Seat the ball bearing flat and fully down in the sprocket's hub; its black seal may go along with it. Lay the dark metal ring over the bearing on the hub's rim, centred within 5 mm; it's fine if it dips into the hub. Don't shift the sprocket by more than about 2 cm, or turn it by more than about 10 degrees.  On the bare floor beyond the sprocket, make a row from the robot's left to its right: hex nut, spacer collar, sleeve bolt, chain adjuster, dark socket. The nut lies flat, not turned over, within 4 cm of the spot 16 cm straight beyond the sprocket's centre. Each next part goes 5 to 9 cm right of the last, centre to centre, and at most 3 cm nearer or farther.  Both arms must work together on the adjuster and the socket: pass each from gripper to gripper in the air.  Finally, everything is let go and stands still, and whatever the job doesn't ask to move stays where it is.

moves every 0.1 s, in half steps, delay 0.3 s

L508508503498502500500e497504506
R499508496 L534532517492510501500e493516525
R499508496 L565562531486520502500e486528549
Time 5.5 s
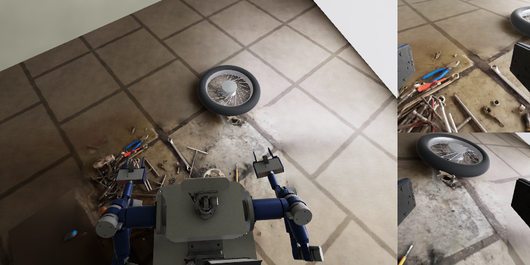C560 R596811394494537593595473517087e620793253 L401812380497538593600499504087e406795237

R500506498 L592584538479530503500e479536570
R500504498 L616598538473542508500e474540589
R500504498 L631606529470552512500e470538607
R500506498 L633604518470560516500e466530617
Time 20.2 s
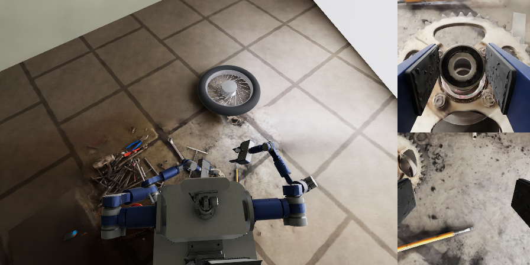C560 R557857404449584518532499595087e632789328 L529879370566575492489500401039e431790330

L496508499502500502490
L494508501501500504490
L496506499e514506486
L498504502501500504490e516506482
L496508497501500506490
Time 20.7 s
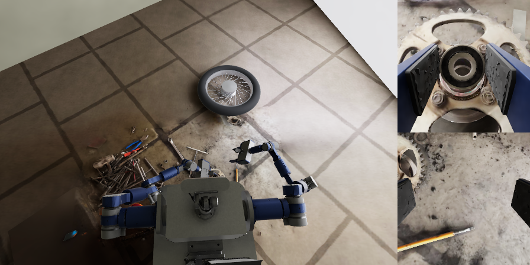C560 R557857404449584518532499595087e632789328 L528880370565575492489500401039e431791330

L496506499
L498504502501502508490
L501502504502500514490
L503500504504500517490e531494494
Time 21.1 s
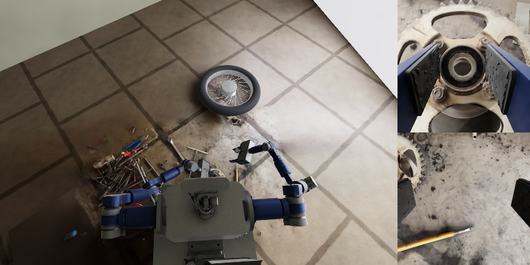C560 R557857404449584518532499595087e632789328 L527881370563578493489500401039e433791328

L502500502504502517490e536492491
L504500499502500516490
L502502500502500516490
L502500502501502508490
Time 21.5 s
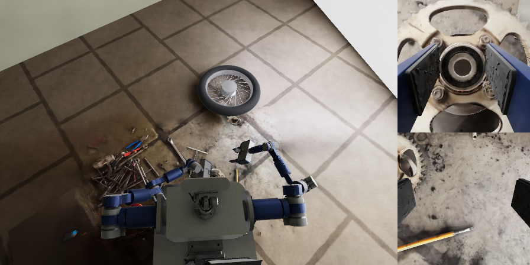C560 R557857404449584518532499595087e632789328 L528882370554584494488500401039e437790328

hold
Le501504492
Le501506492
hold
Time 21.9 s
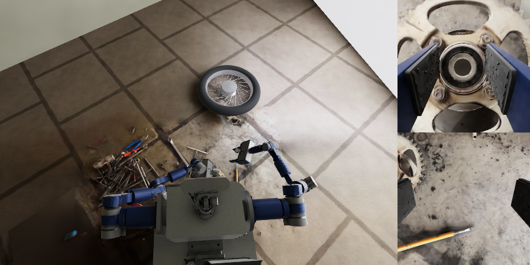C560 R557857404449584518532499595087e632789328 L528882370547588495488500401039e442787329

hold
hold
L500500500500500500514
L500500500500500500511
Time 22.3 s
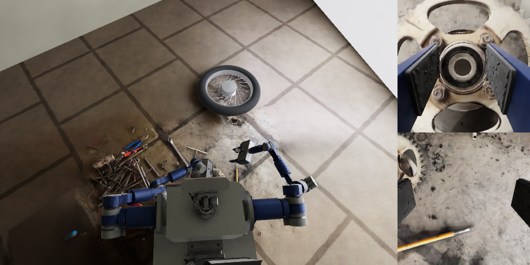C560 R557857404449584518532499595087e632789328 L528882370547588494488500401039e443787328

L500502500500500500507
hold
hold
hold
L490476501
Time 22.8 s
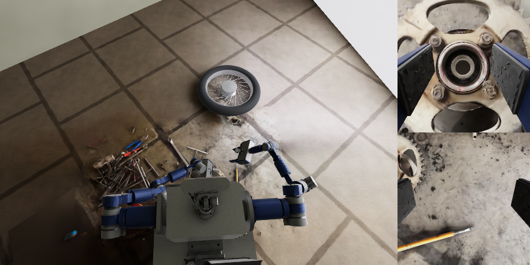C560 R557857404449584518532499595087e632789328 L528882370547588494488500401050e443787328

L480454501
L478458501500500500505
L480466499500500500505
L486476500e494514481
L490486501e504510482
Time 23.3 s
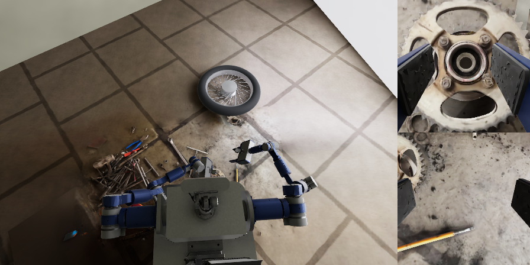C560 R557857404449584518532499595087e632789328 L525876371547588495488500401051e439790327

L496494497
hold
hold
hold
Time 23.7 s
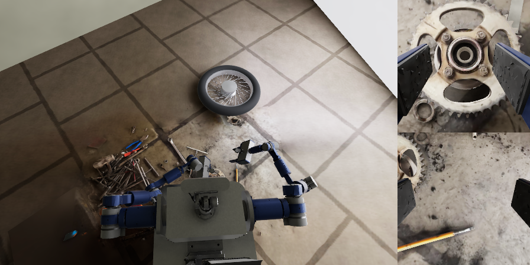C560 R557857404449584518532499595087e632789328 L523871371547588495488500401054e436793324

L502500500e500500500
L506498499501500496500e496502499
L512494498499500492500e492504499
L517494496498500488500e490502501
L523490497498500484500e486504502
L525486497498498482500e481504504
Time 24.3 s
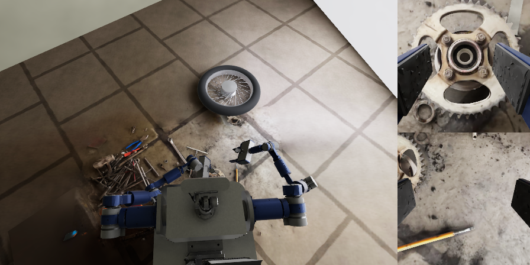C560 R557857404449584518532499595087e632789328 L523871371549587495488501401054e436793324

L529482498499498480500e479504503
L530480500499498478500e477504505
L530474504497494473500e473504505
L527468510498492471500e469506504
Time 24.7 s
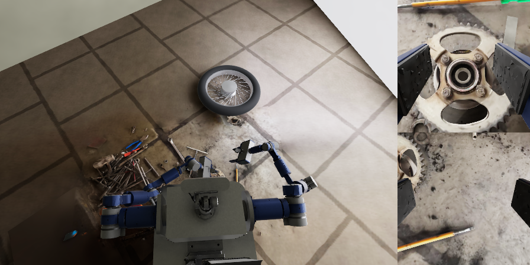C560 R557857404449584518532499595087e632789328 L529868370560580494489500401054e432794324

L522466515498490471500e469504504
L519462521500488472500e467504504
L512460528500484472500e463504503
L503460537498480471500e461502505
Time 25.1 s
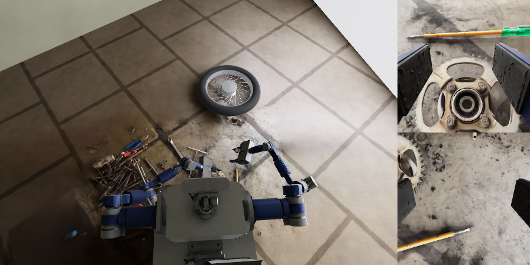C560 R557857404449584518532499595087e632789328 L535862371575566496494501400054e426795325

L494460548497476473500e461500505
L484464556497474475500e461500505
L474470561497470477500e461500505
L461474567496466481500e457498502
